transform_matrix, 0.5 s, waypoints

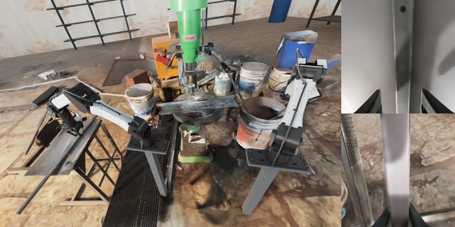R 478 -596 -19, 31 -85 -43, -92 -16 -35, 13. L 48 797 -36, -1 4 -100, 12 -99 -4, 38. Camera -418 -6 569, 75 25 -62, 23 -97 -12
right matrix: -0.229 -0.922 0.311 0.478 -0.506 -0.161 -0.848 -0.596 0.832 -0.351 -0.430 -0.019; gripper: 0.013
left matrix: 0.992 0.123 -0.011 0.048 0.123 -0.991 0.043 0.797 -0.006 -0.044 -0.999 -0.036; gripper: 0.038

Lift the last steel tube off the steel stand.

right matrix: -0.207 -0.929 0.306 0.477 -0.518 -0.161 -0.840 -0.589 0.830 -0.332 -0.448 -0.040; gripper: 0.000
left matrix: 0.992 0.124 -0.012 0.048 0.124 -0.992 0.033 0.795 -0.007 -0.034 -0.999 -0.060; gripper: 0.034
